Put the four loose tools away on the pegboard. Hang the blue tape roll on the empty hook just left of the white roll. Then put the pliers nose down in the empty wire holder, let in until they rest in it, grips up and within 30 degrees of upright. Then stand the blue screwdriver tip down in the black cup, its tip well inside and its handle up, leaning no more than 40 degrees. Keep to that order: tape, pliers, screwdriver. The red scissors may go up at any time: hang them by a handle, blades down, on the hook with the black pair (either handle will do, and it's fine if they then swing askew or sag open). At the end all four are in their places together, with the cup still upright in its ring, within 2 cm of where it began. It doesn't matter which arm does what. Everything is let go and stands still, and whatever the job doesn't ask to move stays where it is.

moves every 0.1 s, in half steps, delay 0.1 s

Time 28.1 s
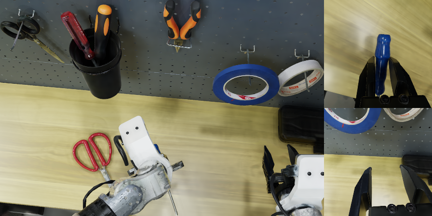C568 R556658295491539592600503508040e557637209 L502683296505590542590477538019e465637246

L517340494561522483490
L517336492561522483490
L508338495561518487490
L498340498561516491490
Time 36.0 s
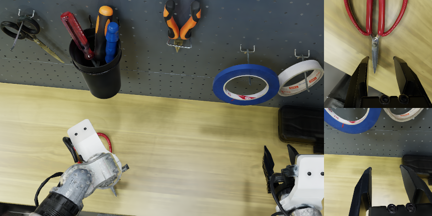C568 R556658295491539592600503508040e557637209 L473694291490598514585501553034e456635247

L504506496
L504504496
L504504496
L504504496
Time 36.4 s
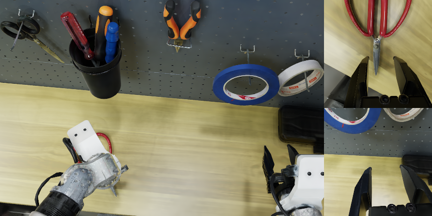C568 R556658295491539592600503508040e557637209 L473694291490599513585502553034e456635247

L504502496
hold
hold
hold
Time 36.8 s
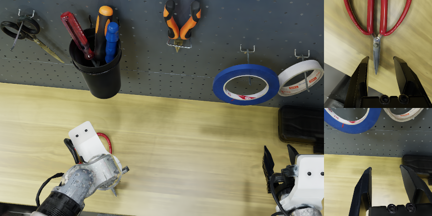C568 R556658295491539592600503508040e557637209 L473695290490599513585502553034e456635247

L492510501500502500500
L480522502500504500500
L480532504
L484536504
L490534503
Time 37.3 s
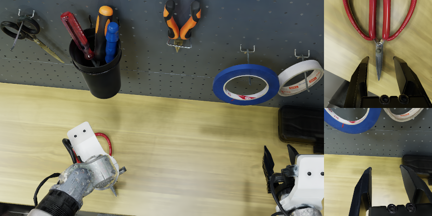C568 R556658295491539592600503508040e557637209 L472699291491599513586501551034e457634249

L490532501
L490520499
L492510497
L494504499
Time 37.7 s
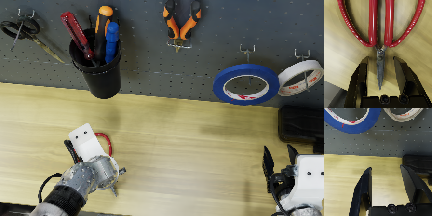C568 R556658295491539592600503508040e557637209 L471702291490599513586502551034e459634251

L496502498
L496502498500500502466
L496502498500500502466
L498502498500500500480
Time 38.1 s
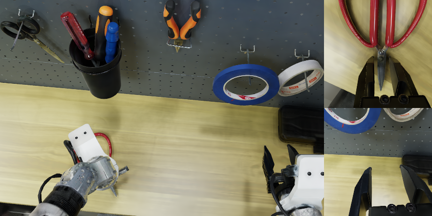C568 R556658295491539592600503508040e557637209 L471702291490599513586502551016e459634251

L498502498500500500489
L498468498500500500489
L498436498500500500489
L506424503
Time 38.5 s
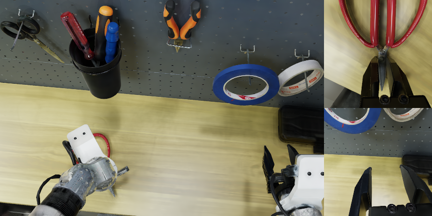C568 R556658295491539592600503508040e557637209 L468699290487598512586505551012e457634249

L515428512503502494490
L511456509
L505478506
L505492506
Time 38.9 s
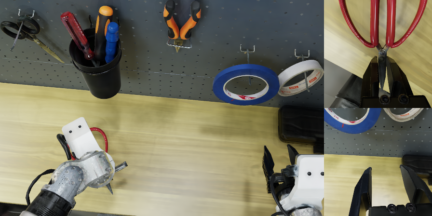C568 R556658295491539592600503508040e557637209 L470691291489599513586503550012e453634247

L502494504
L502494504
L502494504
L500496504
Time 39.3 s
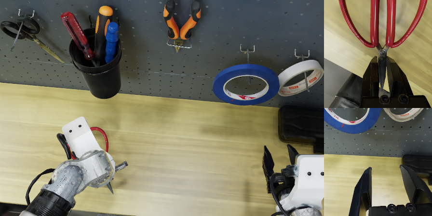C568 R556658295491539592600503508040e557637209 L470691291489599513586503550012e453634247

hold
hold
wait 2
L490486505517506508490
L481474506534512514490
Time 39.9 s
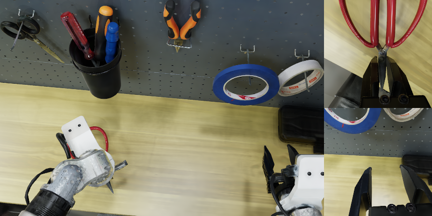C568 R556658295491539592600503508040e557637209 L470690291490599514586502550012e452634246

L469456511557520524490
L468442518570524529490
L468430524578528530490
L469426528580530531490
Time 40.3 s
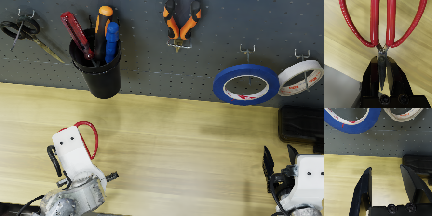C568 R556658295491539592600503508040e557637209 L463683291479585549592501539012e444635234

L465418532578532532490
L466414536578534534490
L461402547574536534490
L458396553572538536490
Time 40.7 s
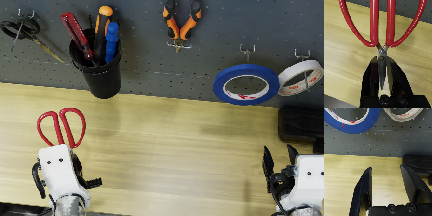C568 R556658295491539592600503508040e557637209 L456670296479550584598505521012e437631227

L449388564565540539490
L446382572561540542490
L447390570552534537490
L452402562544530533490
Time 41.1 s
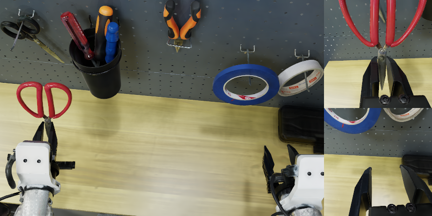C568 R556658295491539592600503508040e557637209 L448652308495513599597523502012e432625229

L460430543531522525490
L467448530524514519490
L477472515513506511490
L482486504507502505490
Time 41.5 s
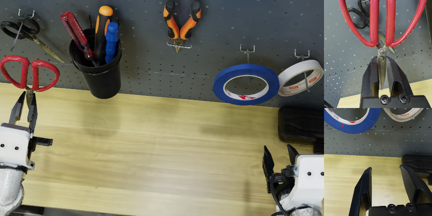C568 R556658295491539592600503508040e557637209 L443643315505499600594533495012e430623233

L488494499
L488494499
L488494499
L488494499
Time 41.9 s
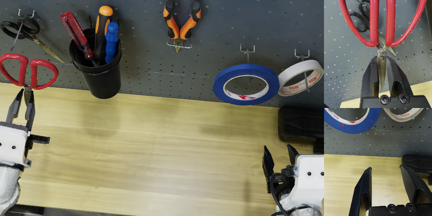C568 R556658295491539592600503508040e557637209 L443642315507498600594534494012e430623233

L490496499
L494498499
hold
hold
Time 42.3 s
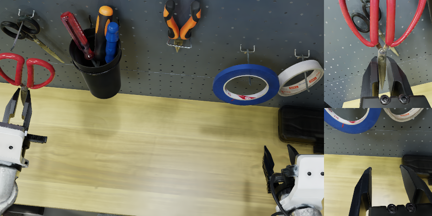C568 R556658295491539592600503508040e557637209 L442642315506498600594535495012e430623234

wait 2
L500502518500490500490
L500504536500482500490
L501508550498486502490
L504518552494494503490
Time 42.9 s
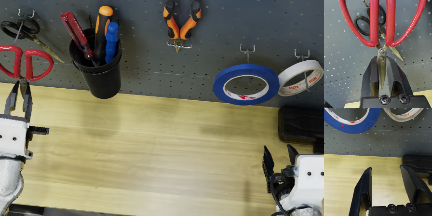C568 R556658295491539592600503508040e557637209 L442640319500495600594534502012e432624236

L499526542
L494536533
L490538519
L491534513
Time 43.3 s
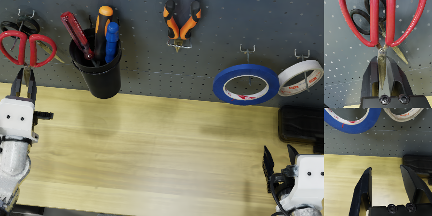C568 R556658295491539592600503508040e557637209 L441644327497497600594534504012e437627243

L496522504
L502510502
L506502501500502502523
L508502503500502500523
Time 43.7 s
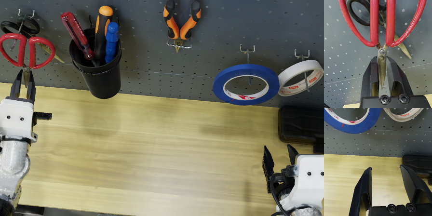C568 R556658295491539592600503508040e557637209 L439647327497497600594535504016e441628246

L508504503500502500518
L510506501
L508506501
L506504501
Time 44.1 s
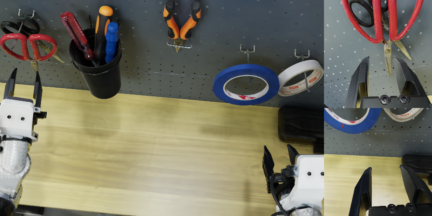C568 R556658295491539592600503508040e557637209 L440647328497497600594535504034e441628246

L504502500
L502502500
L502502468
L501504436
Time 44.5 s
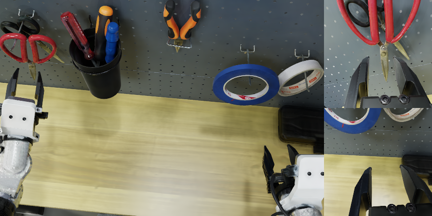C568 R556658295491539592600503508040e557637209 L440648327498497600594535503034e440628245

L508500413
L512490410
L510488426
L510488447
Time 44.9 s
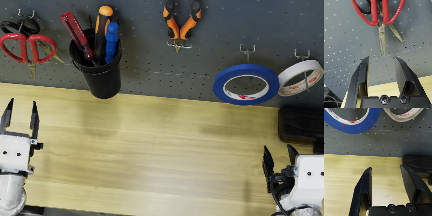C568 R556658295491539592600503508040e557637209 L439650310497499600593536503034e433626232

L507488473
L503492488
L498494498
L496498498
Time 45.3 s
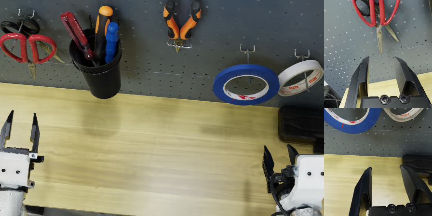C568 R556658295491539592600503508040e557637209 L441648307498497600594535503034e431625228

L496498498
L496498498
hold
hold
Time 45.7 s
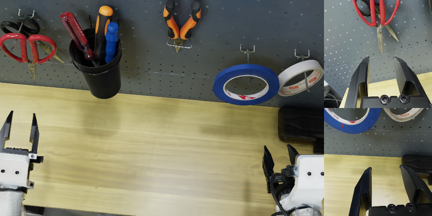C568 R556658295491539592600503508040e557637209 L440648306498497600594535503034e431625228

hold
hold
hold
hold
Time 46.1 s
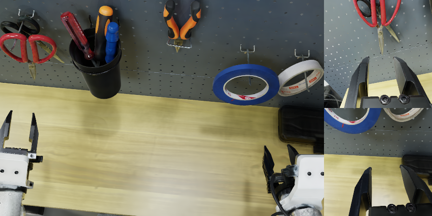C568 R556658295491539592600503508040e557637209 L440648307498497600594535503034e431625228

hold
hold
hold
hold
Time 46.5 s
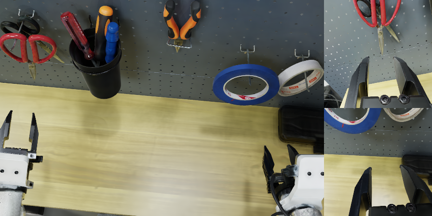C568 R556658295491539592600503508040e557637209 L440648307498497600594535503034e431625228

hold
hold
hold
hold
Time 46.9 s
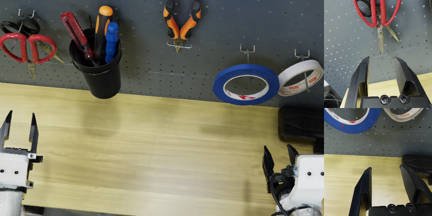C568 R556658295491539592600503508040e557637209 L440648307498497600594535503034e431625228

done
